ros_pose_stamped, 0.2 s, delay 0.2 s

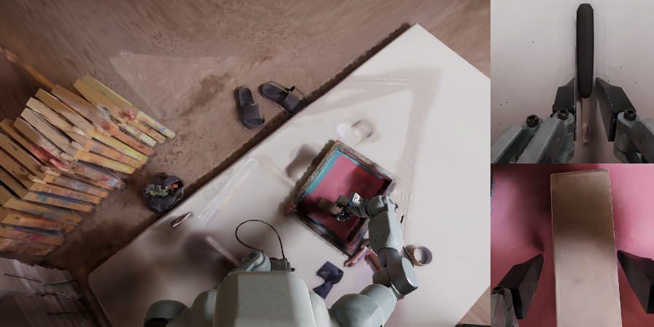R 479 -384 20, 22 40 -89, 88 -48 0, 67. L 201 -118 12, 3 -36 -93, -100 -6 -1, 18. Camera 53 22 1569, 39 1 -92, 0 -100 -1
right_pose: {position: {x: 0.4795, y: -0.3837, z: 0.0196}, orientation: {x: -0.836, y: -0.496, z: -0.202, w: 0.119}}
right_gripper: {position: 0.0673}
left_pose: {position: {x: 0.2011, y: -0.1180, z: 0.0117}, orientation: {x: 0.716, y: -0.674, z: 0.135, w: 0.123}}
left_gripper: {position: 0.0176}

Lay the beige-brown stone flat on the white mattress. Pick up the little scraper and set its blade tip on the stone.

right_pose: {position: {x: 0.4790, y: -0.3781, z: 0.0637}, orientation: {x: -0.836, y: -0.498, z: -0.199, w: 0.117}}
right_gripper: {position: 0.0084}
left_pose: {position: {x: 0.2026, y: -0.1150, z: 0.0469}, orientation: {x: 0.700, y: -0.688, z: 0.137, w: 0.137}}
left_gripper: {position: 0.0000}
